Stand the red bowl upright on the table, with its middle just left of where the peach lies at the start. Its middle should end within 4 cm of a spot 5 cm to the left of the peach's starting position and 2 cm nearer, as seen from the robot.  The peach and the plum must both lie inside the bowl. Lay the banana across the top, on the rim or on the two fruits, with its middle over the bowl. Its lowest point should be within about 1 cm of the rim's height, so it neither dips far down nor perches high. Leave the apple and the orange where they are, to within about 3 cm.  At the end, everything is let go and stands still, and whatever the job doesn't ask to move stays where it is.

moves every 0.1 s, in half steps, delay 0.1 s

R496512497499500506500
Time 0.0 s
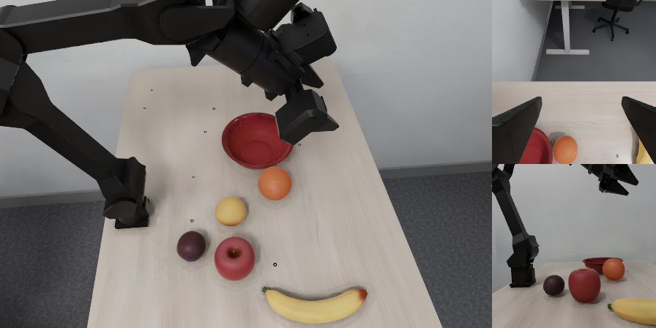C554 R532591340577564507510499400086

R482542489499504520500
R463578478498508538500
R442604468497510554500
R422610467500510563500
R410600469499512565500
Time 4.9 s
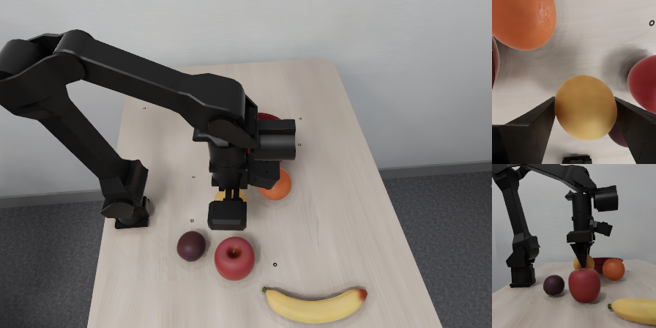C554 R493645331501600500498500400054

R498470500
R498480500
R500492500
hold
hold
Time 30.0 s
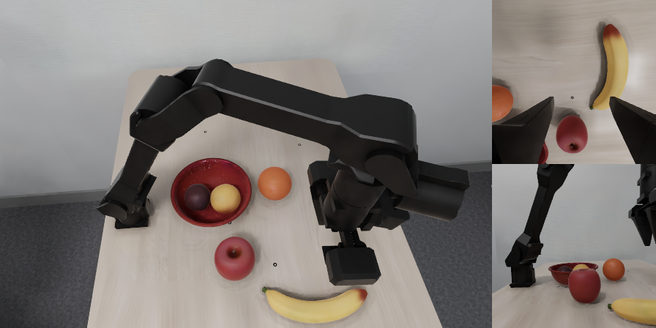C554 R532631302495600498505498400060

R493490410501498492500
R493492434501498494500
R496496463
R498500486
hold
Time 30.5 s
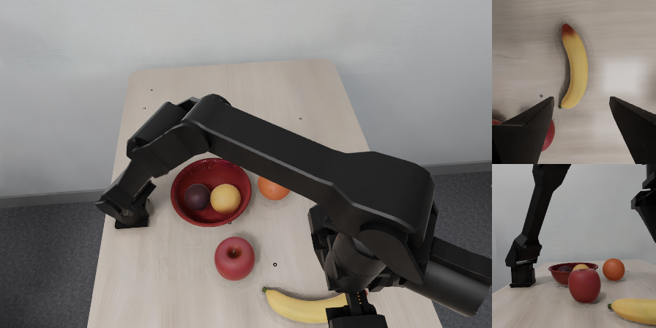C554 R531629284500600500506500400060

hold
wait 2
R502512498
R507540497
R507574493
R503592494
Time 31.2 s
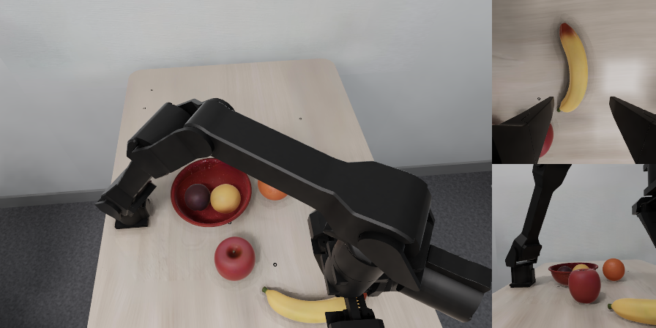C554 R532635284500600500506500400060

R498590498
R496562499
R498526500
R500506498
hold
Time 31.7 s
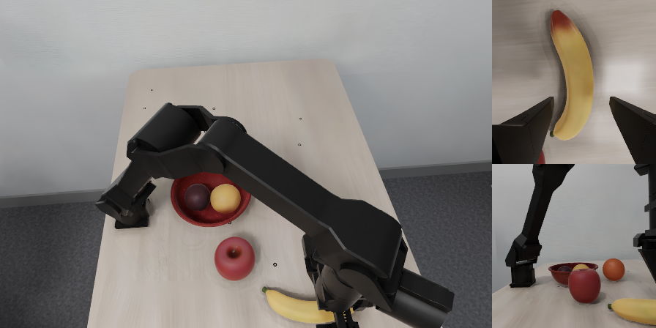C554 R532650284500600500506500400060

hold
hold
R500510500
R500520500
R500528500500498500494
R500530500500498500494
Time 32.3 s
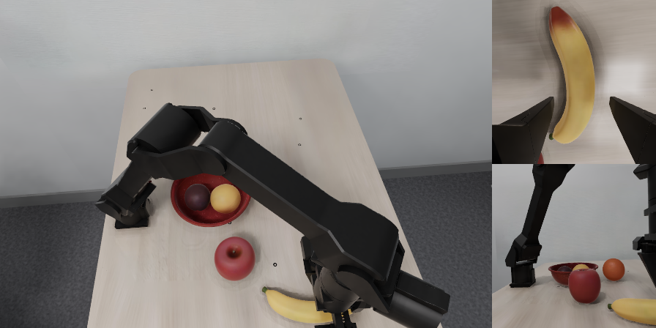C554 R532652284500600500506500400058

R500530500
R500532500
R500524500
R500514500500502500494
R500508500500502500494
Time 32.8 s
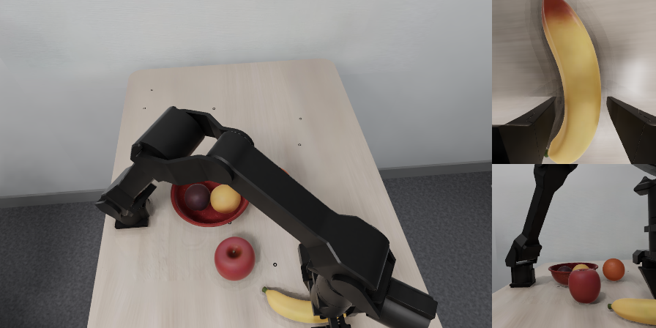C554 R532658284501600500507500400051

R500506500500500500489
R500506500500500500489
R500502500500500500489
R500498500500500500489
R500486500500500500494
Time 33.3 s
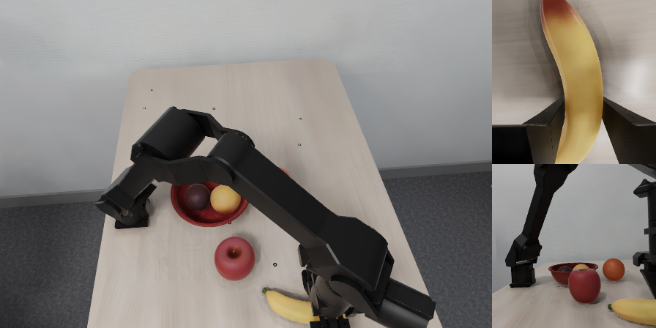C554 R532659284501600500507500400034

R498476502500500500489
R498470502500500500489
R500470500500500500494
R500470500500500500489
R500480500500500500494
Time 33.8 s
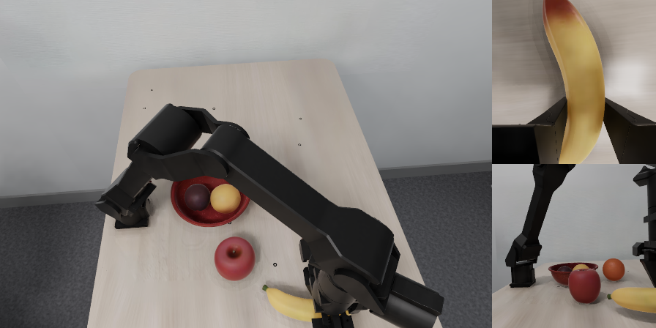C554 R532653284501600500507500400030

R500482502500500500494
R500476502500500500494
R498470500500500500505
R498468500
R500470500
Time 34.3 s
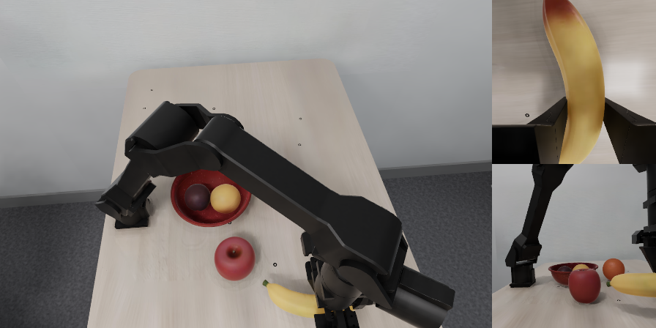C554 R531647284500600500507500400030

R500480500
R500492500
hold
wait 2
R499498508
R493488531500494500500
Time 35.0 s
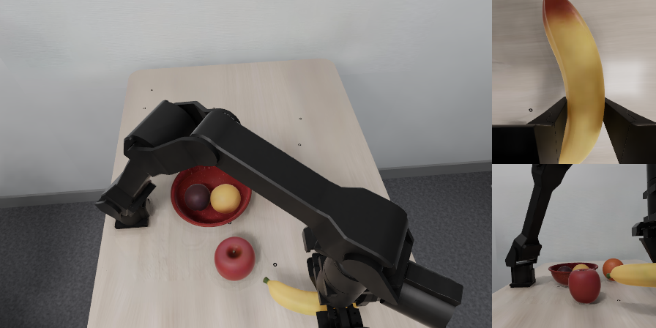C554 R531644284501600500507500400030

R483478564500488500500
R470470592500482500500
R453468612500480500500
R437470621500476500500
R421476623500474500500
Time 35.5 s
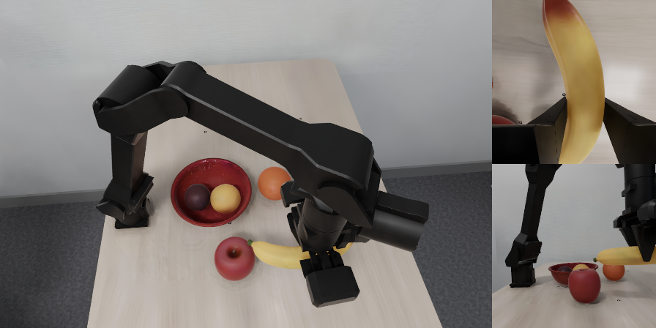C554 R524637304501600500520500402030

R407486618502472500500
R397496607500472500500
R392508591500472500500
R396516576500474500500
R406522555500478500500
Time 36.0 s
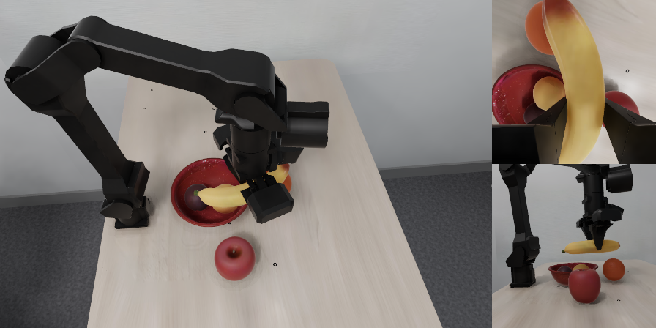C554 R500635330501600501543500410030

R418524539500482500500
R439520524500486500500
R465514514500490500500
R487506506
R496502501
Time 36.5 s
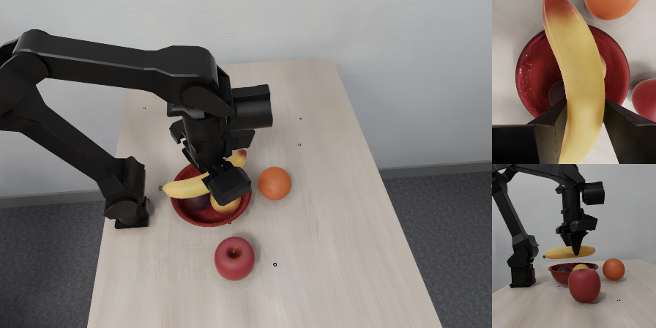C554 R484639338501600501554500416030

hold
hold
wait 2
R500510498
R503528496
R503534496
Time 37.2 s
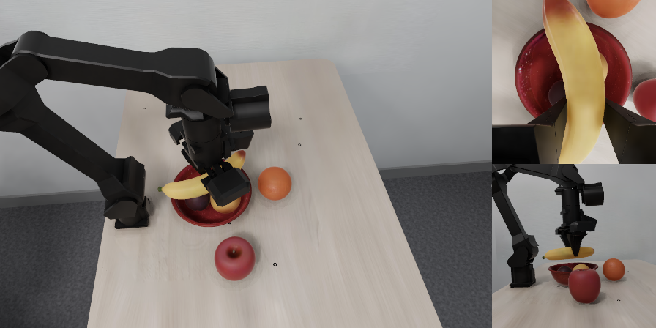C554 R484640337501600501554500416030

R502520498
R500506500
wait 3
R500502500
R500506500
R500504500500502500525
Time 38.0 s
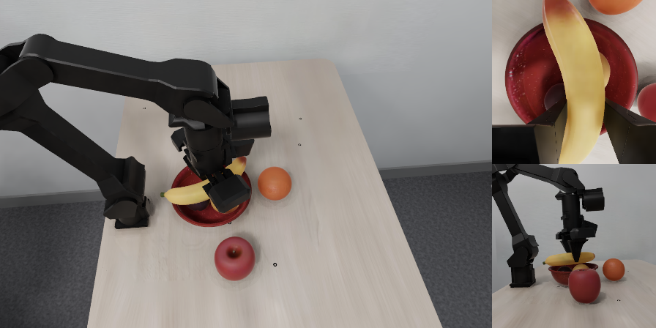C554 R485644337501600501554500416030

R502500500500500500525
R500500500500500500515
R500500500
R500488500
R498476500
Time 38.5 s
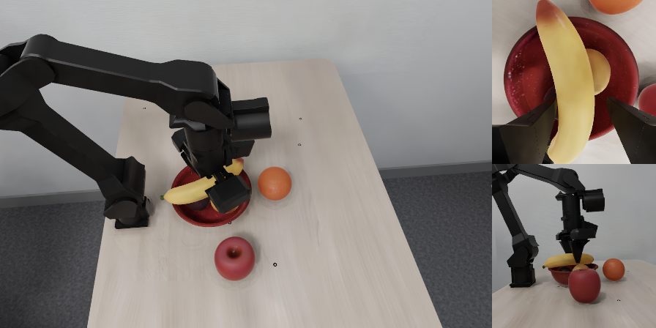C554 R485644337501600501554500416053

R498468500
R500474500
R500474500500500500533
R500472500500500500533
R498470500500500500520
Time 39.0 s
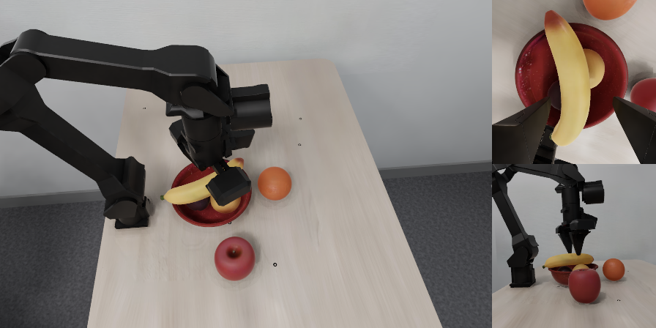C554 R485637337501600501554500416077

R498470500
R498470500
R498470500
R498478500
R500490500
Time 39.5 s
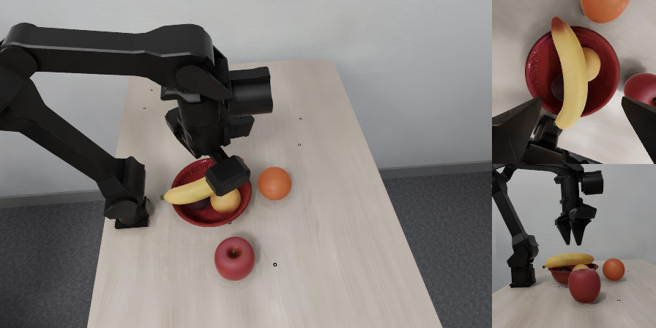C554 R484630337501600501554500416086

hold
hold
hold
hold
hold
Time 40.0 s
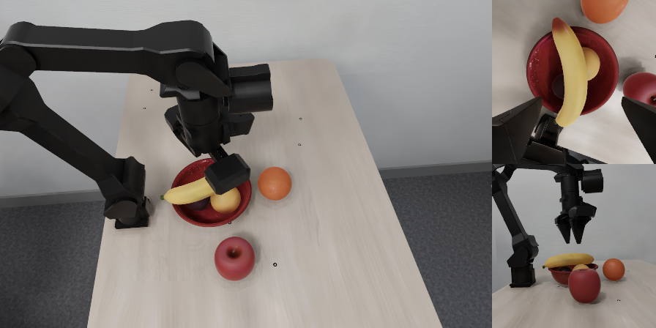C554 R484629337501600501554500416086

hold
hold
hold
hold
hold
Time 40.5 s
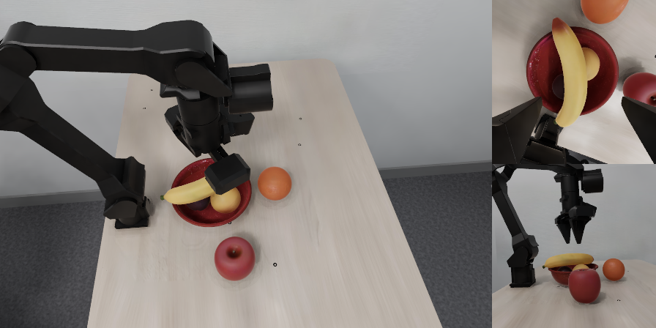C554 R484629337501600501554500416086

hold
hold
hold
hold
hold
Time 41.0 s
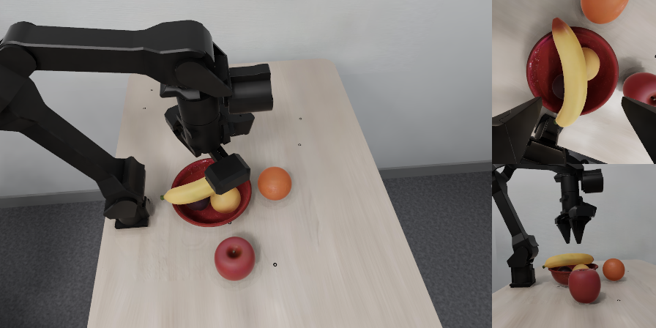C554 R484629337501600501554500416086

done
